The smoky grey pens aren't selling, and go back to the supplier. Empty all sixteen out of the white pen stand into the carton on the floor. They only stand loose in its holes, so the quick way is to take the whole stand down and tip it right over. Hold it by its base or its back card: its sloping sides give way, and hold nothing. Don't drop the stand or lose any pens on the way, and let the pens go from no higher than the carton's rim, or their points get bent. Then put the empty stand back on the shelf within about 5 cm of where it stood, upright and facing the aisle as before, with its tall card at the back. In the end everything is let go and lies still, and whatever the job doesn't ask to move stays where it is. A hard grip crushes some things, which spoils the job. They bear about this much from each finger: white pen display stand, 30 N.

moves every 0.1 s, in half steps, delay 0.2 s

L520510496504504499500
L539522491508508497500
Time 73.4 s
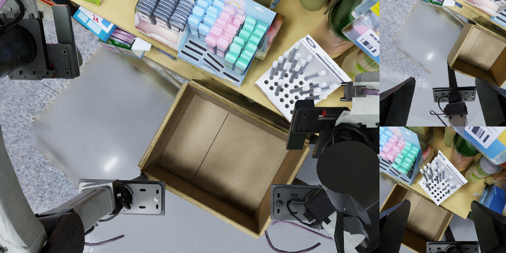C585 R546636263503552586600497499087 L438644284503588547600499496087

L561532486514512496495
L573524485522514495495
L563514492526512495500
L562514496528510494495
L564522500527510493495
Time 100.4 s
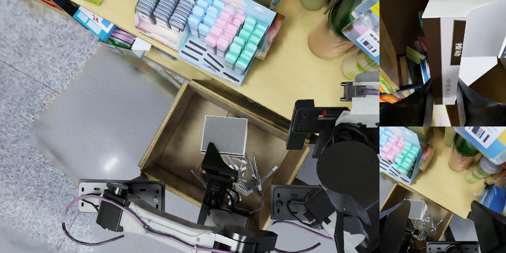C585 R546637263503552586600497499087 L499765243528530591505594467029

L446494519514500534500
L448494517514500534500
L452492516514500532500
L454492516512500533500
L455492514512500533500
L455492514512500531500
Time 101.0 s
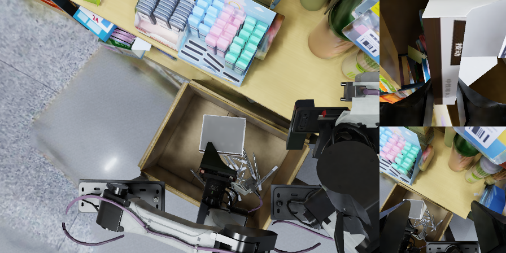C585 R546637263503552586600497499087 L497765243528529591504595468029

L455492514512500531500
L455492514512500531500
L455492514512500531500
L455492514512500531500
L455492514512500531500
L459490511509498523500
L465488507506498513500
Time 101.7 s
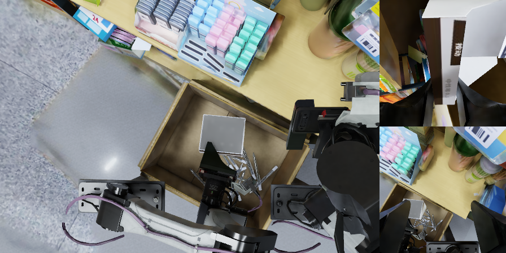C585 R546637263503552586600497499087 L497765243528529592503595469029

L476484499499496496500
L481480494494494485500
L487476490491492473500
L498472486485490464500
L506474481483490458500
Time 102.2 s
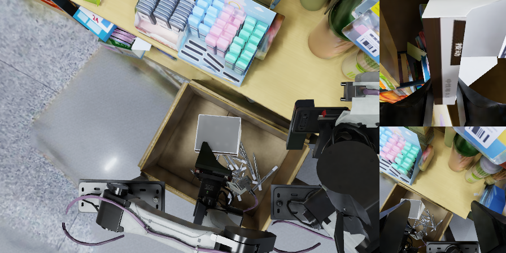C585 R546637263503552586600497499087 L494765243527528592507595469029

L504476481482490456500
L502480482480490456500
L500480482480488456500
L502478482478488454500
L503480479478488452500
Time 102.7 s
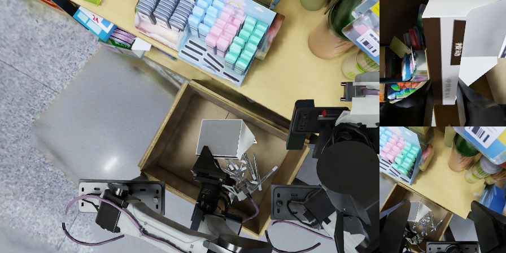C585 R546637263503552586600497499087 L497760240532527591537585462029

L501478480478488454500
L500478482478488454500
L498474484478488454500
L496472484478488456500
L498470484478488456500
